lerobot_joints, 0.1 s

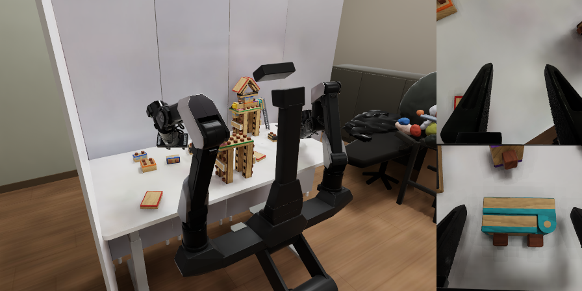R joints -21 112 -20 -59 2 0, 360 -461 34, 77 -25 -59, -32 -95 -1, 94. L joints 6 68 -48 29 -25 28, 242 286 189, 60 -37 -71, -52 -86 0, 50. Camera -638 602 613, 79 -45 -41, -49 -87 0
{"right_j1.pos": -20.6, "right_j2.pos": 112.0, "right_j3.pos": -19.8, "right_j4.pos": -58.5, "right_j5.pos": 1.8, "right_j6.pos": -0.2, "right_grip.pos": 96, "left_j1.pos": 6.2, "left_j2.pos": 67.6, "left_j3.pos": -48.0, "left_j4.pos": 28.6, "left_j5.pos": -25.2, "left_j6.pos": 27.6, "left_grip.pos": 51}

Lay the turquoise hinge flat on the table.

{"right_j1.pos": -20.2, "right_j2.pos": 115.2, "right_j3.pos": -19.8, "right_j4.pos": -60.7, "right_j5.pos": 0.8, "right_j6.pos": -0.1, "right_grip.pos": 94, "left_j1.pos": 6.2, "left_j2.pos": 67.6, "left_j3.pos": -48.0, "left_j4.pos": 28.6, "left_j5.pos": -25.2, "left_j6.pos": 27.6, "left_grip.pos": 53}
